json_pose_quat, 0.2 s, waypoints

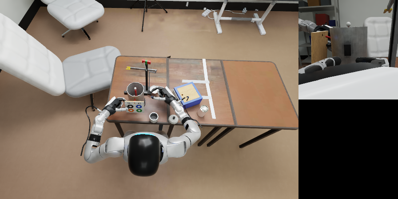R 397 -24 118, -5 100 7, 100 6 -4, 28, tips -20 114 169, -21 154 174, -20 111 95, -39 113 88, -57 125 83. L 302 128 118, 4 -95 -32, 98 9 -15, 7, tips 5 125 165, 4 143 167, 13 112 98, 34 115 95, 53 125 92. Camera -173 -20 1067, 49 1 -87, 4 -100 0
{"right": {"position": [0.397, -0.024, 0.118], "rotation": [0.540, -0.479, -0.487, -0.492], "gripper": 0.028, "thumb": [-0.020, 0.114, 0.169], "index": [-0.021, 0.154, 0.174], "middle": [-0.020, 0.111, 0.095], "ring": [-0.039, 0.113, 0.088], "little": [-0.057, 0.125, 0.083]}, "left": {"position": [0.302, 0.128, 0.118], "rotation": [0.388, 0.514, 0.628, -0.438], "gripper": 0.007, "thumb": [0.005, 0.125, 0.165], "index": [0.004, 0.143, 0.167], "middle": [0.013, 0.112, 0.098], "ring": [0.034, 0.115, 0.095], "little": [0.053, 0.125, 0.092]}}

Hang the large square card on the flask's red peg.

{"right": {"position": [0.396, -0.018, 0.130], "rotation": [0.540, -0.462, -0.495, -0.499], "gripper": 0.035, "thumb": [-0.020, 0.115, 0.169], "index": [-0.021, 0.153, 0.173]}, "left": {"position": [0.302, 0.129, 0.118], "gripper": 0.000, "index": [0.004, 0.144, 0.167]}}
